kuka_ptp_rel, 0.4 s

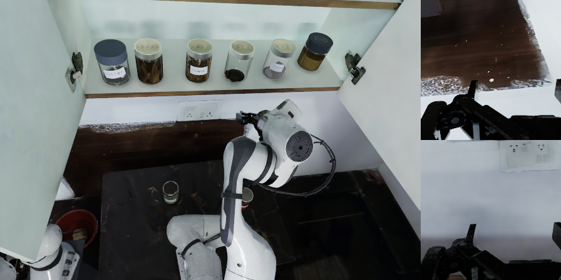R joints -3 -68 -20 -137 -2 122 -24, 312 -477 631, 80 1 -59, -3 100 -1, 87. L joints -1 -63 9 -161 8 125 1, 344 351 376, 44 1 -90, 2 100 3, 88. Camera -251 -199 1277, 57 -15 -81, -8 -99 12

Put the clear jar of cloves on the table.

R: PTP_REL {A1 5.19, A2 8.58, A3 -4.15, A4 15.10, A5 1.08, A6 -0.26, A7 -1.98}
